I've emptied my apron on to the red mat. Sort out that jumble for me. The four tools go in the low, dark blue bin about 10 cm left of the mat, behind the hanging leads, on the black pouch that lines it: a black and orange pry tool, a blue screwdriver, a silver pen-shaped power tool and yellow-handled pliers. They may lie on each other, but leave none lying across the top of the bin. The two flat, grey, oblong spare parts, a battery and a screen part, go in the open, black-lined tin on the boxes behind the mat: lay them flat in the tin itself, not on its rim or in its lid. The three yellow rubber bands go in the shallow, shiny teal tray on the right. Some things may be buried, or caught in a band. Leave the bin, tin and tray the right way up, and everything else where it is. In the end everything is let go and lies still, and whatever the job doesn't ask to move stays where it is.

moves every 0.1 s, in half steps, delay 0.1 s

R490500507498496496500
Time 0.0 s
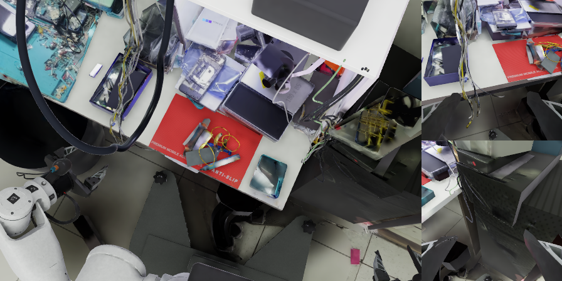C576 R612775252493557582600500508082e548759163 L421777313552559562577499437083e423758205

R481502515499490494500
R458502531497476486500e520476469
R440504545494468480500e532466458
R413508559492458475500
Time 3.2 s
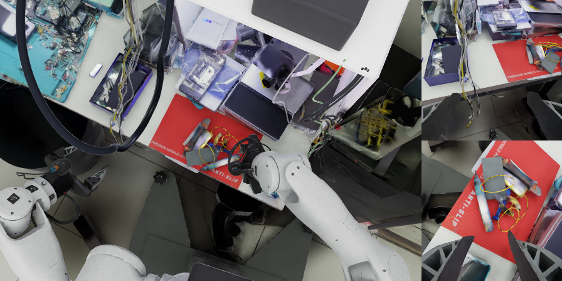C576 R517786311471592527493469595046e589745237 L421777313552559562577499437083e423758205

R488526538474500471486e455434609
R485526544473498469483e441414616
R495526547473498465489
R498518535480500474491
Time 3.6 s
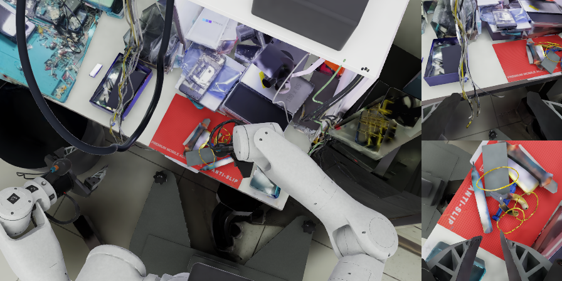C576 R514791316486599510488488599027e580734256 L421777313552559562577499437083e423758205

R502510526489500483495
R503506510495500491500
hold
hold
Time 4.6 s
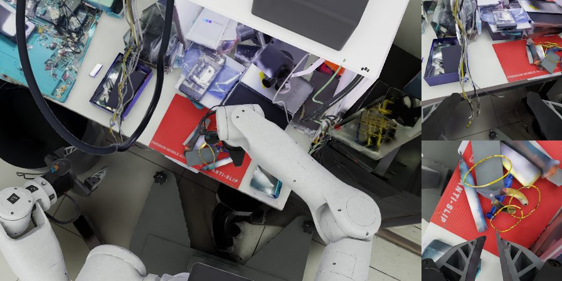C576 R513796322500600500495500600018e569725266 L421777313552559562577499437083e423758205

R494544501500532500500e490502503
R504534503501524497500
R497532499500512500500
R496532497
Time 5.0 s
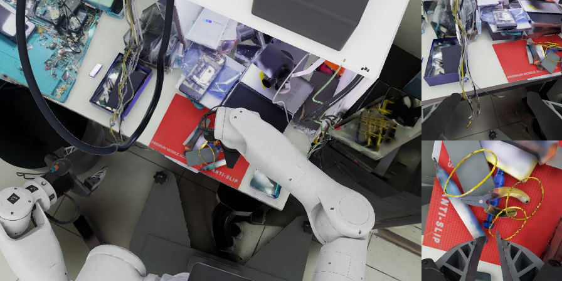C576 R512804322500600500515500599018e567727266 L421777313552559562577499437083e423758205

R497522499e495498503
R498516501e497492506
R505506504501500497482
R501502502500500500482
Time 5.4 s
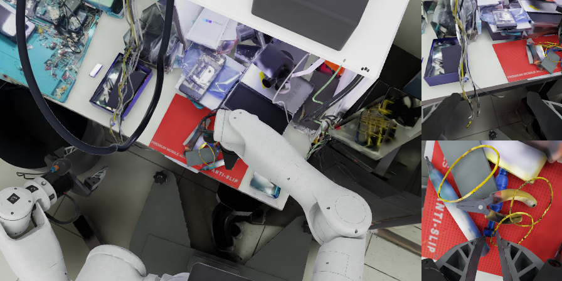C576 R512809322500600500516500599012e566728266 L421777313552559562577499437083e423758205

R498500501500500500495
hold
hold
hold
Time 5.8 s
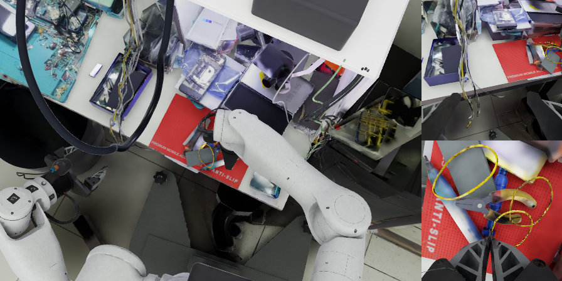C576 R512809322500600500516500599002e566728266 L421777313552559562577499437083e423758205

R500488500
R500476500
R497456495
R496444488
R495452487
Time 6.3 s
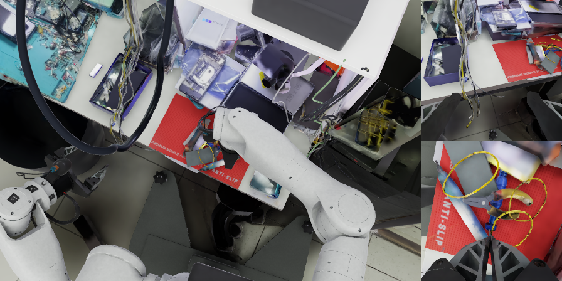C576 R511802321500600500516500599002e567725267 L421777313552559562577499437083e423758205

R496468488e513470504
R498486492e508480503
R503494501
hold
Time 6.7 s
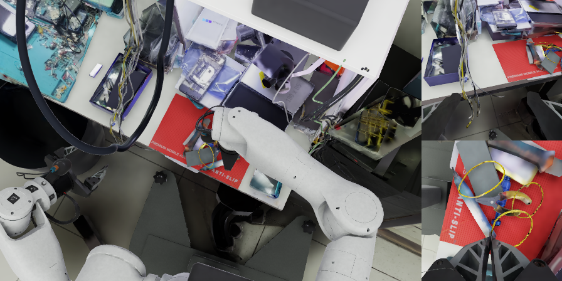C576 R511797319500600500515500599002e570721268 L421777313552559562577499437083e423758205

R498500496e504490503
R495500496e505478506
Re504472507
Re504474507
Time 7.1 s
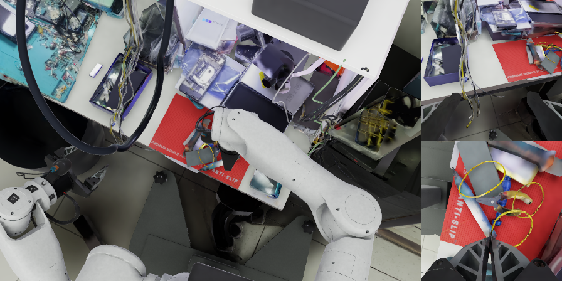C576 R510797319500600500516500599002e569723267 L421777313552559562577499437083e423758205

Re504474507
Re504474507
Re504474507
Re504472507
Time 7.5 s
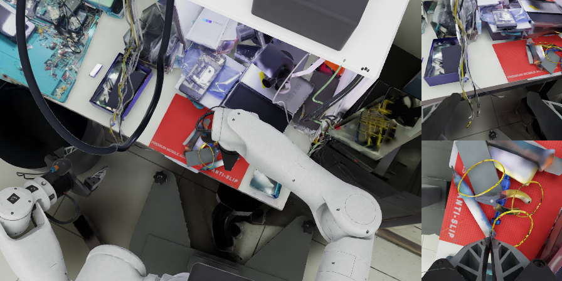C576 R511797319500600500516500599002e570723267 L421777313552559562577499437083e423758205

Re505472509
R507500496501494497499 L507506501501502502500
R514500493503488496499 L514512502503506501500
R530502484503474492499 L536524504505512502484e487484484
R544502477504462487499 L549536508506516503484e482482482
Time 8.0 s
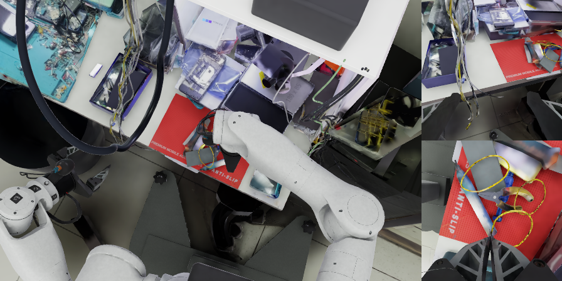C576 R513797318502600501509499600002e572722266 L423779314553558562575501434079e423758204

R557502470507450483499e545454492 L564552503505522504476
R565502464508440480499e553442488 L573556507509524504483
R574502464510438477499 L569550507508522503480e495498503
R570502461509438477499 L560542507507518501487e487496505
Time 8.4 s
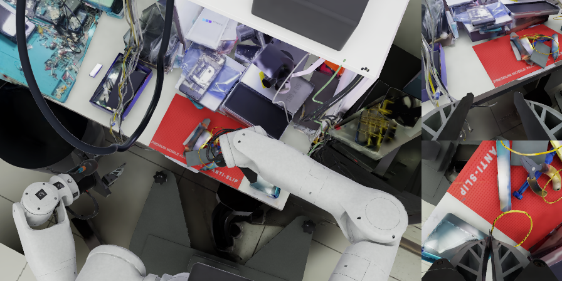C576 R525797312513599509470495595002e581714264 L436789315560557557564508424049e422757203

R566502461507438478499 L539532502504514503489
R565502464508438480499e546444472 L525522500501508502495
R551506469505448484499e534448478 L511508503
R543508478505460484499 L504502503
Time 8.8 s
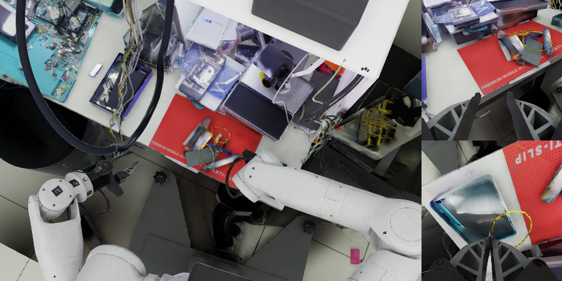C576 R538798305520595522431497572002e591706258 L444794316564556553558511419036e420757204

R534522482503478492499
R531536482
R523536488 Le491492496
R513532491 Le489492497
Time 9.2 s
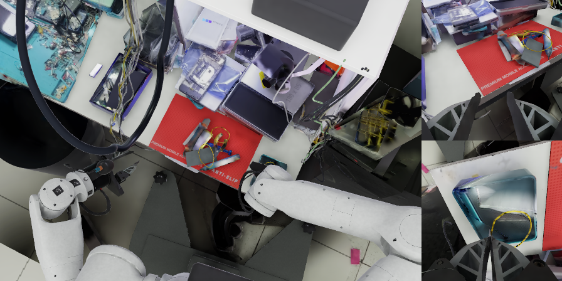C576 R544803301521594527421500562002e595704255 L444794316564556553558511419036e420757204

R508518498500500500518 L500502496
R504508498500502500518
R501502502500502500511
hold
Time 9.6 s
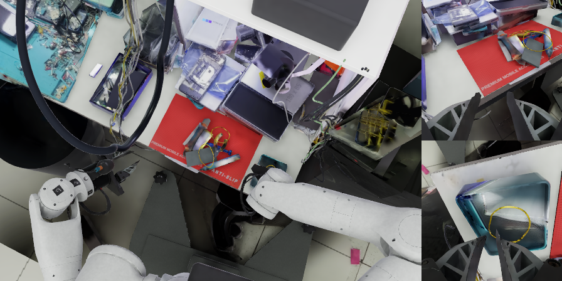C576 R546806301521594527422500562018e595705254 L444795316564556553557511419036e419756204

hold
hold
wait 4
R500490500
R500478500
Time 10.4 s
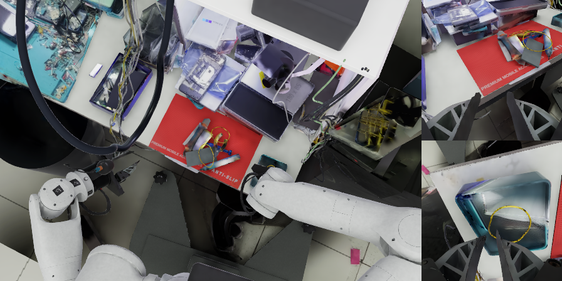C576 R546806301521594527422500562018e595705254 L444795316564556553557511419036e419756204

R493456504500496500500
R486440507
R455450521498472501500
R429468532494446501500
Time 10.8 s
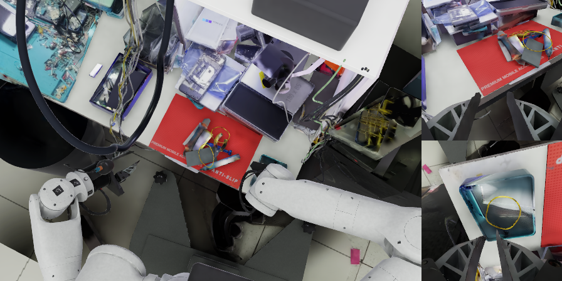C576 R543797302520594526418501558018e595701255 L444795316564556553557511419036e419756204

R417480539491440500500
R415482544492442502500
R412482543492442502500
R412482543494442501500
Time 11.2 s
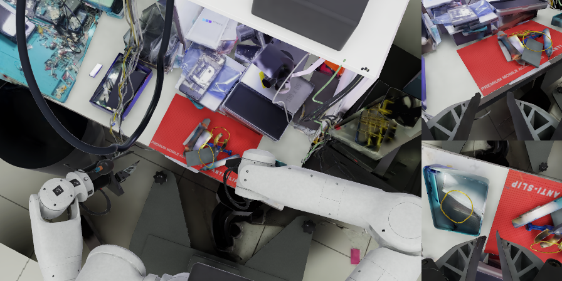C576 R527794308508596526402502522018e588698261 L444795316564556553557511419036e419756204

R410482544494442501500
R415482544491444500500e442514532
R428484540494452501500e450520526
R435490531495462503500
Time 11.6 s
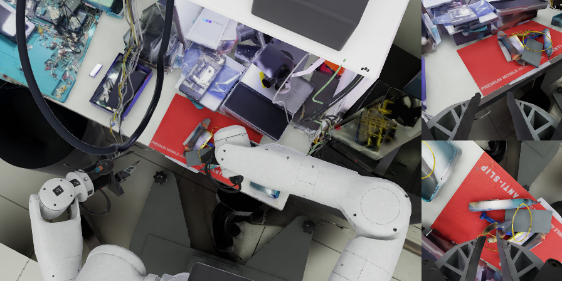C576 R509790316498598520403503476018e576697269 L444795316564556553557511419036e419756204

R459494521496474500500
R474496516498486501500
R490498507
hold
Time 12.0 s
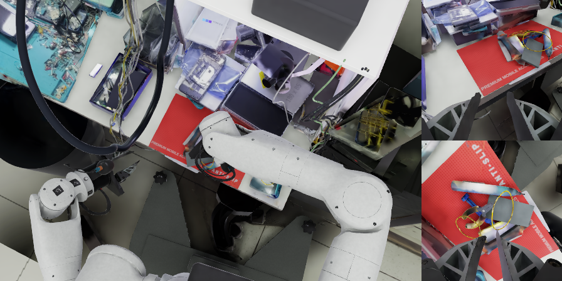C576 R499789320493598516410500456018e568699272 L444795316564556553557511419036e419756204

hold
hold
R499508503
R499518503500498500500
R497536506500494500500
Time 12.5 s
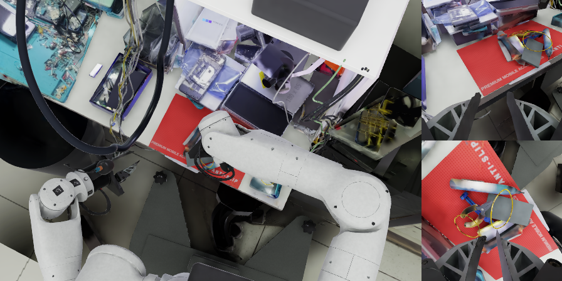C576 R498789321492598516410500456018e567700272 L444795316564556553557511419036e419756204

R496552509500494500500
R498552505497496499500e480516506
R499544503e480506506
R504532507
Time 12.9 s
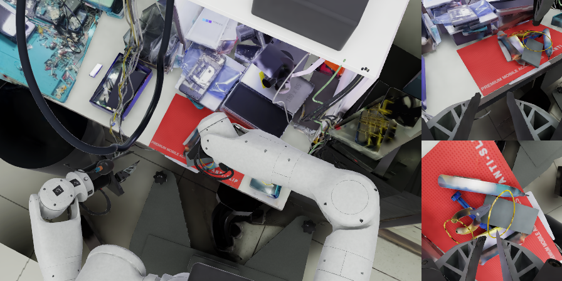C576 R497798322491598515412499452018e565704273 L444795316564556553557511419036e419756204

R504528503
R502520499
R502514499
R500508500502498499482e493486504
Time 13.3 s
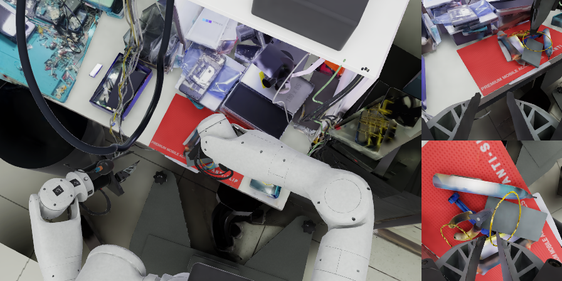C576 R497803323492599515412500452018e563706273 L444795316564556553557511419036e419756204

R502504499502498499482e495484503
R504500500502498499495
hold
R504502500
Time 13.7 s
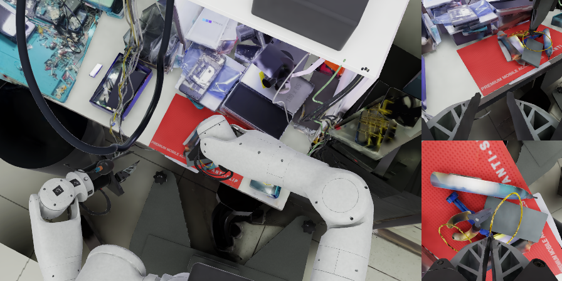C576 R496803323491598516413500451002e562704274 L444795316564556553557511419036e419756204

hold
R503490501
R500478500
R497458495
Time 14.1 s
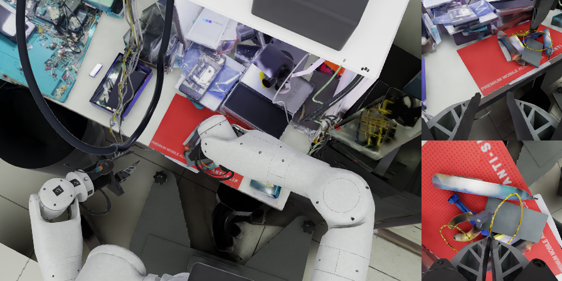C576 R497802323491598515413500451002e563703273 L444795316564556553557511419036e419756204

R494444489
R494452489e502456499
R494468489e497462499
R499486494
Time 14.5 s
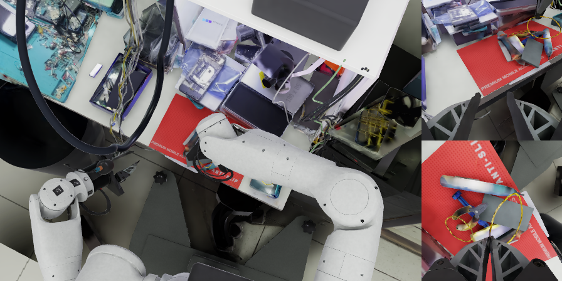C576 R496793321491598515412500452002e564697273 L444795316564556553557511419036e419756204

R499496498
hold
hold
R512500496497502499499
R524502494
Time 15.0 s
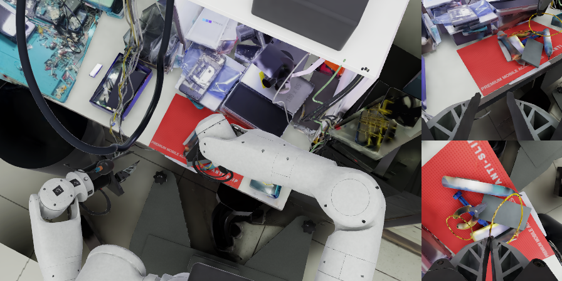C576 R496792320491598515413500451002e564694273 L444795316564556553557511419036e419756204

R554502492495504496499
R575504484491506496499
R601504481491508496499
R616504476488510495499
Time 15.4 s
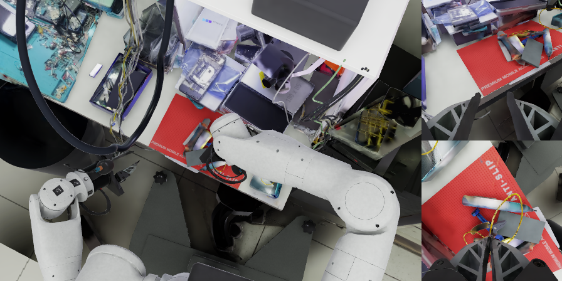C576 R508793317494599511411500454002e571693270 L444795316564556553557511419036e419756204

R619504474488510495499
R618504475488510495499
R599508478490510494499
R579512483491508496499
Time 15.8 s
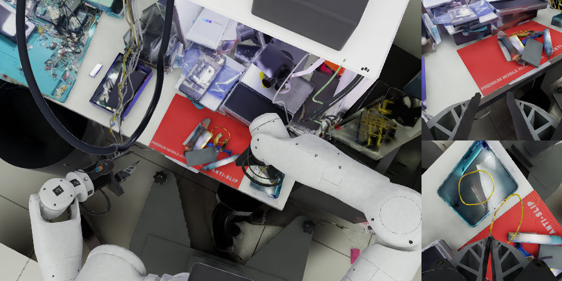C576 R533794312499600503408500461002e584691263 L444795316564556553557511419036e419756204

R553526486495504498499
R541538492e510500493
R520536492e496494502
R519526497
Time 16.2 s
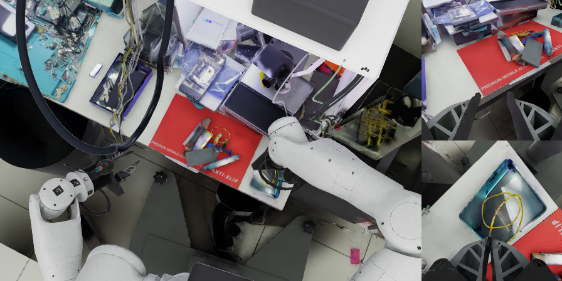C576 R543800309500600500407500463002e588692260 L444795316564556553557511419036e419756204

R507514501500500500518
R502506499498500501518
R503502501500500500512
hold
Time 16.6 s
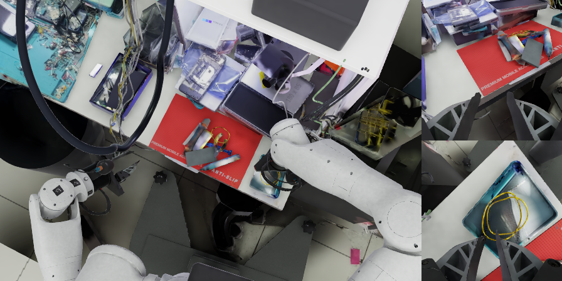C576 R544802309501600500407500463018e588692261 L444795316564556553557511419036e419756204

hold
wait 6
R500488500
R500478500
R490456507
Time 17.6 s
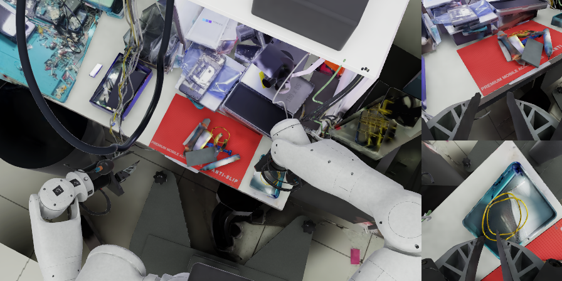C576 R544801309500600499407500463019e588691260 L444795316564556553557511419036e419756204

R481440512503498501500e483444502
R442454532509490504500e461458520
R415480544511486503500
R397496549509484504500
